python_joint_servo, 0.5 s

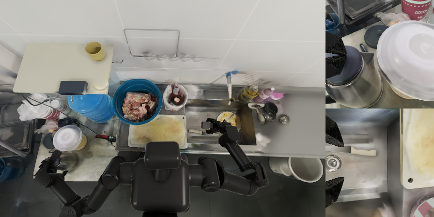R joints 26 -61 -5 -126 19 26 64, 328 -349 344, 19 20 -96, 98 -5 18, 59. L joints 51 32 65 -85 -28 5 -53, 46 826 374, 26 44 -86, -44 -74 -51, 0. Camera 71 -16 1626, 30 2 -96, 2 -100 -1
right.servo_j([0.454, -1.065, -0.080, -2.191, 0.326, 0.462, 1.117])
right.gripper.move(0.059)
left.servo_j([0.883, 0.563, 1.142, -1.487, -0.490, 0.086, -0.919])
left.gripper.move(0.000)

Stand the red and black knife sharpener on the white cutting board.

right.servo_j([0.456, -1.065, -0.080, -2.192, 0.325, 0.463, 1.118])
right.gripper.move(0.060)
left.servo_j([0.954, 0.565, 1.137, -1.639, -0.473, 0.047, -1.061])
left.gripper.move(0.056)
